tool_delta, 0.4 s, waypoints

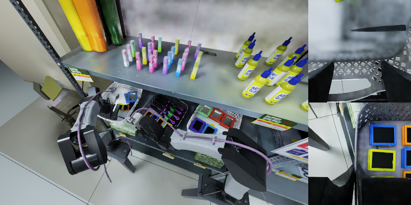R -65 631 292, -57 61 55, 58 -18 80, 4. L -274 643 394, 16 88 44, 93 1 -36, 66. Camera 700, 0 79 62, 100 0 0

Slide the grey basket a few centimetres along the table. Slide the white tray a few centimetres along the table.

R486491496503497498536 L503502500499502500499
